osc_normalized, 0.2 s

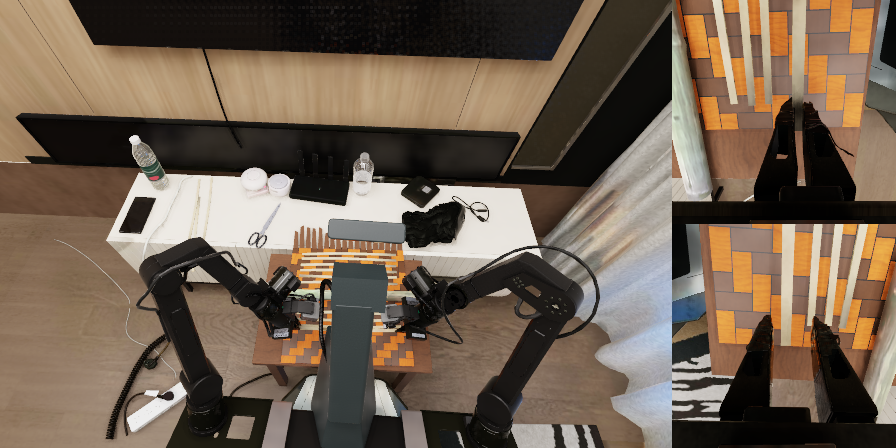R 179 -130 111, -1 40 -92, 100 7 2, 22. L 165 143 87, 1 -38 -93, -100 -2 0, 7. Camera -147 26 1049, 56 3 -83, 6 -100 1

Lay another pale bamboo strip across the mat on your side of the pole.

[0.002, -0.004, -0.115, -0.004, 0.003, -0.001, 0.55, 0.000, 0.000, 0.000, 0.000, 0.000, 0.000, 1.00]
